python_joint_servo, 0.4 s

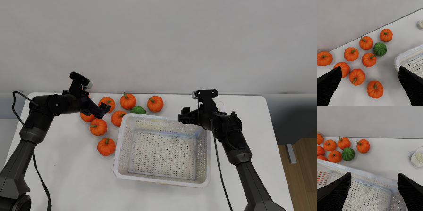R joints 15 94 -82 11 45 3, 429 -166 267, 60 28 -75, 19 -96 -20, 71. L joints -7 99 -91 -22 53 25, 450 176 275, 53 -35 -77, -47 -88 8, 100. Camera 29 -49 1002, 50 1 -87, 4 -100 2
right.servo_j([0.254, 1.636, -1.424, 0.195, 0.786, 0.045])
right.gripper.move(0.071)
left.servo_j([-0.127, 1.728, -1.595, -0.379, 0.917, 0.444])
left.gripper.move(0.100)

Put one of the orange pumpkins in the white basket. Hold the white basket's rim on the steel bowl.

right.servo_j([0.218, 1.459, -1.295, 0.203, 0.887, 0.099])
right.gripper.move(0.070)
left.servo_j([-0.132, 1.663, -1.462, -0.297, 0.991, 0.434])
